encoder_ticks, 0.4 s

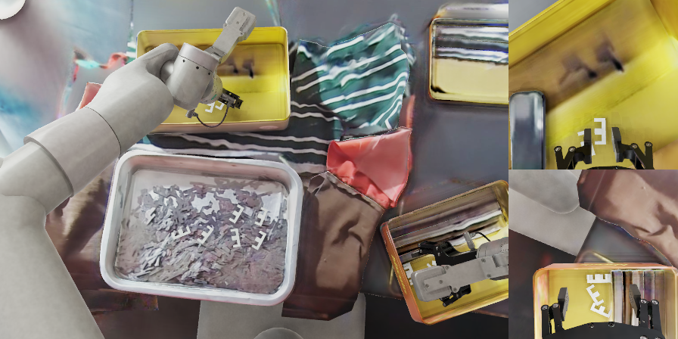R joints 87 86 -111 -126 15 8 65, 214 -215 101, -17 37 -91, 91 41 0, 69. L joints -84 34 110 -73 -114 47 21, 534 178 38, 26 -10 -96, -39 -92 0, 23. Camera 186 86 1000, 21 2 -98, 8 -100 0
3037,3024,788,609,2215,2138,2787,69,1095,2440,3300,1217,750,2579,2286,23

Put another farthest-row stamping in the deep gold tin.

3037,3024,788,609,2215,2138,2787,70,1085,2446,3296,1208,741,2587,2295,23
